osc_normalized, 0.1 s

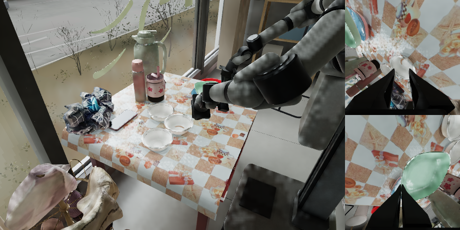R 407 -189 131, 27 19 -95, 76 56 33, 1. L 417 104 124, 33 -39 -86, -45 73 -51, 33. Camera 130 821 673, 40 -71 -58, -87 -49 0

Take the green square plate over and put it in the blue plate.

[0.026, -0.045, -0.010, 0.001, 0.000, -0.105, 1.00, 0.020, 0.036, -0.033, -0.014, -0.015, 0.115, 0.24]
